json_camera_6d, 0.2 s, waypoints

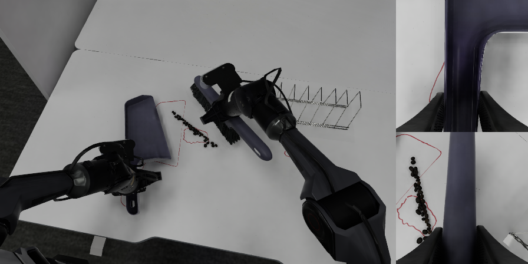R 65 -65 818, -20 2 98, 86 -48 19, 29. L -170 135 798, -3 27 96, 99 -13 6, 30. Camera 822, 0 -49 -87
{"right": {"position": [0.065, -0.065, 0.818], "rotation": [-0.476, -0.876, -0.083, 0.856, -0.483, 0.187], "gripper": 0.029}, "left": {"position": [-0.170, 0.135, 0.798], "rotation": [-0.142, -0.955, 0.261, 0.989, -0.130, 0.065], "gripper": 0.030}}

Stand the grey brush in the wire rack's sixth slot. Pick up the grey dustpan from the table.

{"right": {"position": [0.065, -0.065, 0.818], "rotation": [-0.476, -0.876, -0.083, 0.856, -0.483, 0.187], "gripper": 0.000}, "left": {"position": [-0.105, 0.151, 0.796], "rotation": [-0.290, -0.925, 0.245, 0.954, -0.260, 0.150], "gripper": 0.000}}
